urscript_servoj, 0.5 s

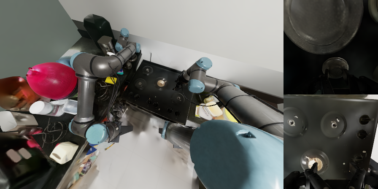R joints 73 -93 130 -127 -78 -89, 427 -241 196, 6 19 -98, -95 31 1, 83. L joints 76 -33 54 -119 -66 -72, 885 343 130, 21 37 -91, -87 50 1, 42. Camera 68 8 855, 36 7 -93, 7 -100 -4
servoj([1.2752, -1.6257, 2.2734, -2.2178, -1.3680, -1.5521]) # right
rq_move(12) # right
servoj([1.3334, -0.5788, 0.9475, -2.0713, -1.1508, -1.2487]) # left
rq_move(134) # left

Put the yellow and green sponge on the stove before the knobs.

servoj([1.2656, -0.6885, 0.9512, -1.9348, -1.1431, -1.3226]) # left
rq_move(98) # left
